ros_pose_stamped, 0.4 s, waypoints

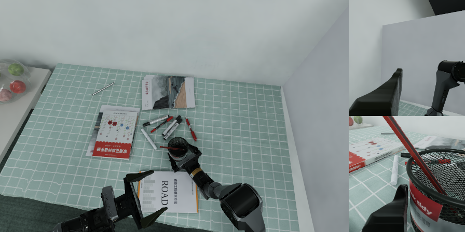R 370 2 58, 75 62 -23, 64 -77 1, 89. L 142 55 355, 44 -80 41, -88 -48 0, 99. Camera 59 8 962, 47 3 -88, 11 -99 2
right_pose: {position: {x: 0.3703, y: 0.0022, z: 0.0577}, orientation: {x: -0.737, y: -0.272, z: -0.583, w: 0.207}}
right_gripper: {position: 0.0888}
left_pose: {position: {x: 0.1423, y: 0.0550, z: 0.3549}, orientation: {x: 0.467, y: -0.277, z: 0.723, w: 0.428}}
left_gripper: {position: 0.0988}

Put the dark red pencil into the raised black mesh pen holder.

right_pose: {position: {x: 0.3707, y: -0.0003, z: 0.0530}, orientation: {x: -0.738, y: -0.269, z: -0.582, w: 0.210}}
right_gripper: {position: 0.0998}
left_pose: {position: {x: 0.1423, y: 0.0550, z: 0.3549}, orientation: {x: 0.468, y: -0.277, z: 0.722, w: 0.428}}
left_gripper: {position: 0.0998}
